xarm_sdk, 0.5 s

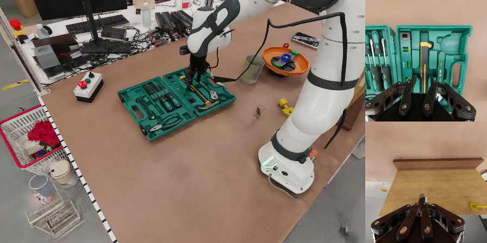R 33 -56 197, -74 -10 -66, 14 -99 0, 4. L 525 521 83, 0 0 -100, -8 -100 0, 45. Camera -51 1145 757, 46 -46 -76, -63 -77 8
right.set_servo_cartesian([32.6, -56.0, 197.2, -179.9, 48.6, 8.1])
right.set_gripper_position(38)
left.set_servo_cartesian([525.3, 521.1, 82.7, -180.0, 0.2, -4.8])
left.set_gripper_position(438)

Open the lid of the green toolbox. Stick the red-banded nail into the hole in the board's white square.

right.set_servo_cartesian([32.7, -55.8, 197.8, -180.2, 49.0, 8.2])
right.set_gripper_position(289)
left.set_servo_cartesian([524.8, 520.8, 47.9, -180.0, 0.2, -4.9])
left.set_gripper_position(437)
